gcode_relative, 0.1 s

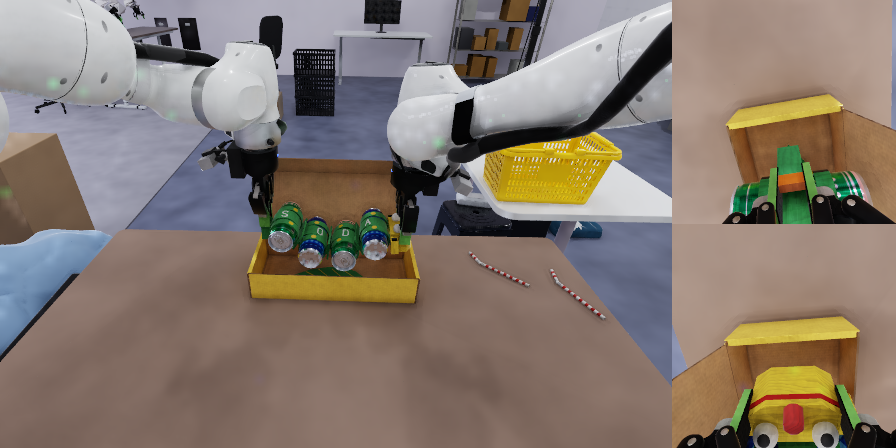R 577 -133 137, -1 1 -100, -100 2 1, 75. L 582 165 163, -1 -1 -100, 100 -2 -1, 24. Camera -113 2 595, 84 1 -54, 2 -100 1

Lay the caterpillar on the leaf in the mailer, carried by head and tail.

T1 G91 G1 X-0.1 Y-0.1 Z-9.2 A0.0 B0.0 C0.0 S34.8
T2 G91 G1 X-0.1 Y0.0 Z-8.5 A0.0 B0.0 C0.0 S0.4
